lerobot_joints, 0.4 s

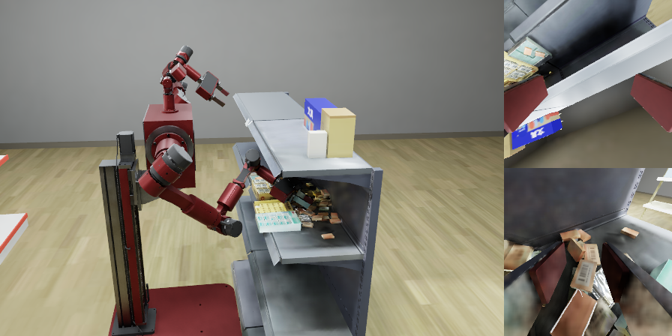R joints 134 -114 -122 -79 -58 98 53, 545 -153 59, 72 -56 -41, -61 -79 0, 37. L joints -142 7 80 -144 76 -92 -27, 259 497 371, 77 1 -64, 30 88 37, 92. Camera 82 -1767 818, 13 93 -34, 99 -14 0
{"right_j1.pos": 134.0, "right_j2.pos": -114.1, "right_j3.pos": -121.8, "right_j4.pos": -78.8, "right_j5.pos": -57.6, "right_j6.pos": 97.9, "right_j7.pos": 52.6, "right_grip.pos": 40, "left_j1.pos": -142.4, "left_j2.pos": 7.4, "left_j3.pos": 79.7, "left_j4.pos": -144.2, "left_j5.pos": 75.9, "left_j6.pos": -91.6, "left_j7.pos": -26.8, "left_grip.pos": 100}

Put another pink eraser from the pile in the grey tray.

{"right_j1.pos": 135.4, "right_j2.pos": -115.3, "right_j3.pos": -120.1, "right_j4.pos": -75.6, "right_j5.pos": -58.6, "right_j6.pos": 99.5, "right_j7.pos": 55.0, "right_grip.pos": 39, "left_j1.pos": -142.6, "left_j2.pos": 7.0, "left_j3.pos": 79.7, "left_j4.pos": -143.8, "left_j5.pos": 76.0, "left_j6.pos": -92.1, "left_j7.pos": -26.4, "left_grip.pos": 100}
